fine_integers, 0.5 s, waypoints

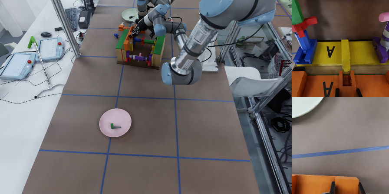R 457 -329 65, -4 -25 -97, -99 15 0, 41. L 536 -60 186, 69 -13 -71, 18 98 0, 31. Camera 377 1112 1026, 3 -58 -82, -100 -4 0
45652,-32890,6463,19139,-22229,2499,4066,53644,-6012,18574,2102,23530,-921,3090

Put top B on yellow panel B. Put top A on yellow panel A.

45667,-32895,6461,19146,-22232,2490,18,53753,-5936,17349,2073,23541,-917,35
